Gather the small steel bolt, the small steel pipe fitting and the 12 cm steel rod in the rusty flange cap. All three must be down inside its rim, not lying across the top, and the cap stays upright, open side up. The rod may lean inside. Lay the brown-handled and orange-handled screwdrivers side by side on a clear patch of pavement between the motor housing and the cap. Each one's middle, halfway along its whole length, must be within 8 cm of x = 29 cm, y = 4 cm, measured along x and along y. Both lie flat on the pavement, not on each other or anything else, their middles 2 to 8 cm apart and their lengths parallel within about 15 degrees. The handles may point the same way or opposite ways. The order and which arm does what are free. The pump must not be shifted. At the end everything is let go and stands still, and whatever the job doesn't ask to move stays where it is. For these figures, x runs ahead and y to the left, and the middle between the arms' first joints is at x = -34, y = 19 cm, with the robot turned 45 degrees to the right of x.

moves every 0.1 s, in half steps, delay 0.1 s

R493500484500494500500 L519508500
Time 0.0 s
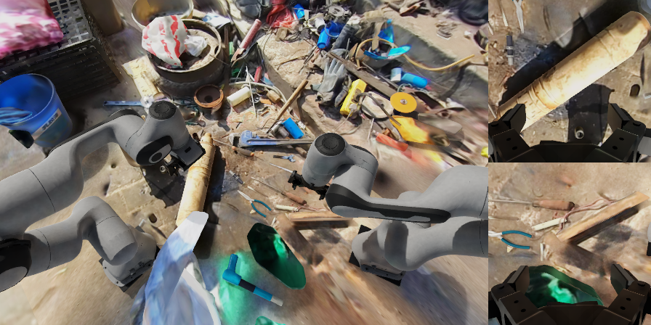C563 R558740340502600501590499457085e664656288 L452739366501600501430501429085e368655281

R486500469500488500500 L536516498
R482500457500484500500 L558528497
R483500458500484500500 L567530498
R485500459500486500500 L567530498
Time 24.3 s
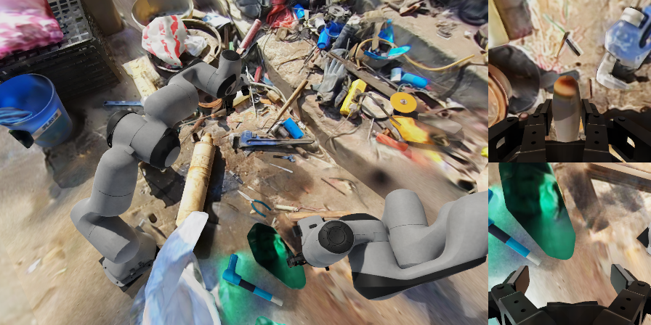C563 R553740285501600502597498526085e670658298 L479780459489599499540504409030e431679359

L440510515501468498490
L439514517501468498490
L439514520500470500490
L439516520500470500490
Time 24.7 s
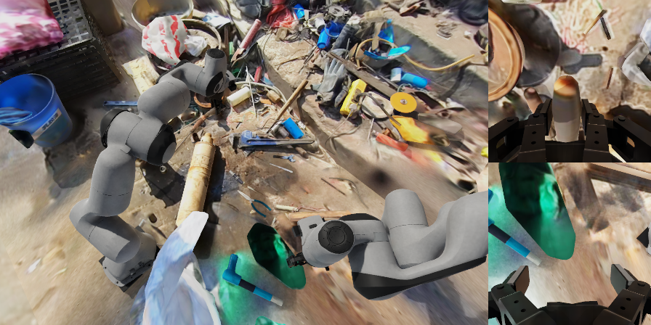C563 R553740285501600502597498526085e670658298 L465783462490599497561504421030e428678361

L441516521500472500490
L441516521501474498490
L442518524501476498490
L442518524500478500490
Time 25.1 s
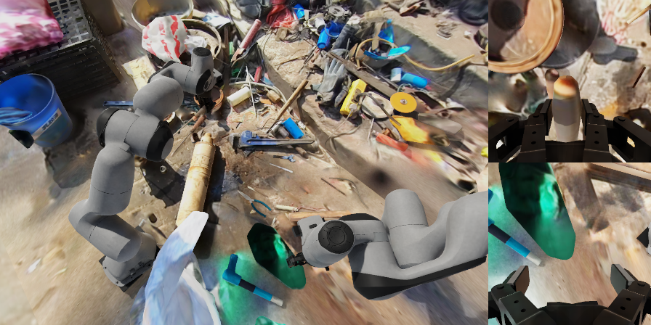C563 R553740285501600502597498526085e670658298 L454786466491599496575504434030e425679363

L446520524500484500490
L454516522500490500490
L467510516
L474508512
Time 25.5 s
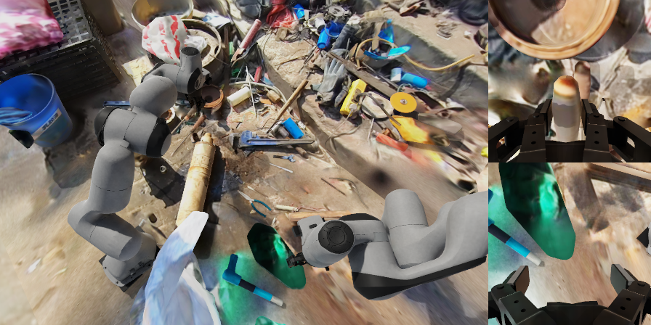C563 R553740285501600502597498526085e670658298 L442789471491599494581504442030e423681366

L479508511
L479510511
L488508509
L491506507
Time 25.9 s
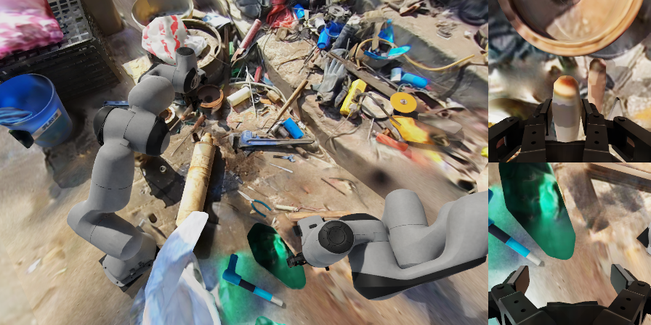C563 R553740285501600502597498526085e670658298 L438791473491599494582504442030e421682367

L491504507
L489506507
L491508507
L494510506
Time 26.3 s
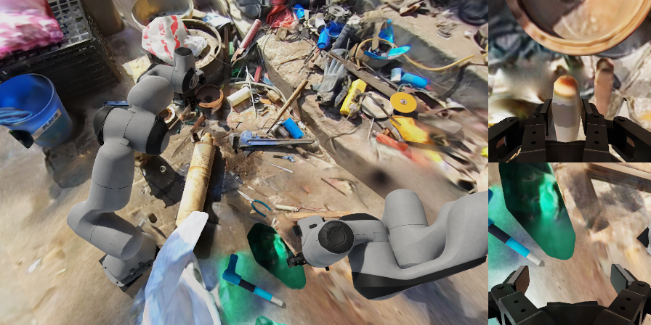C563 R553740285501600502597498526085e670658298 L436792473491599494582504442030e421683368

L495508504
L498502503
L501500503
hold
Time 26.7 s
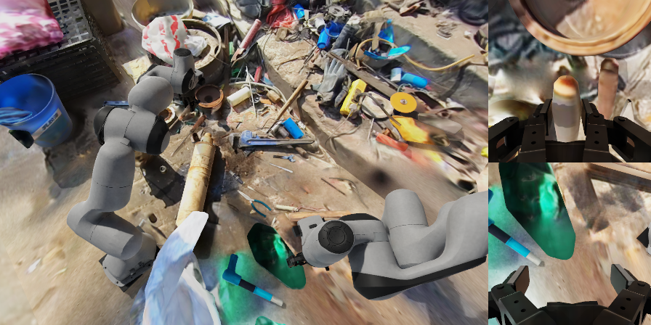C563 R553740285501600502597498526085e670658298 L435794474491599494581504442030e421685369

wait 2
L500522500499498497490
L500544500499494497490
L499536502
L501526503
L503518502
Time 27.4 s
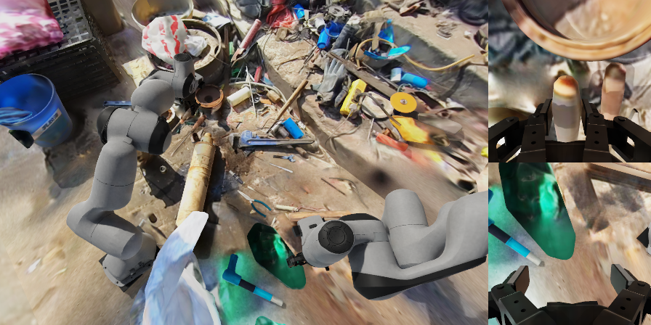C563 R553740285501600502597498526085e670658298 L435801474492599494583503444030e421687371

L500530500
L500528500
L502516501
L500510500
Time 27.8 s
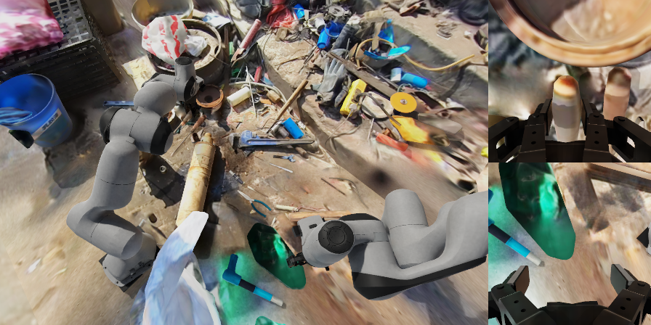C563 R553740285501600502597498526085e670658298 L435806474492599494583503444030e422690372

L500514500
L499512502
L501508503
L502508501
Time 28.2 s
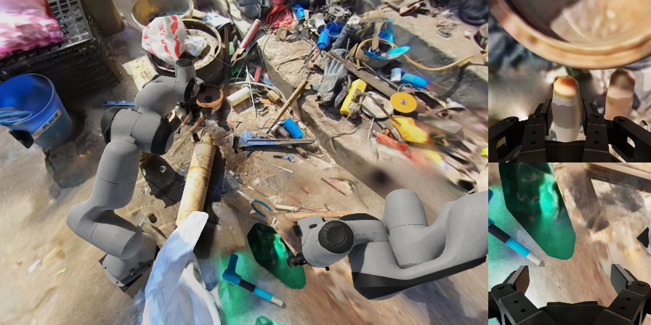C563 R553740285501600502597498526085e670658298 L435808474492599494583503444030e422691373

L500510500
L500510500
L500506500501500498514
L502502501501500498513
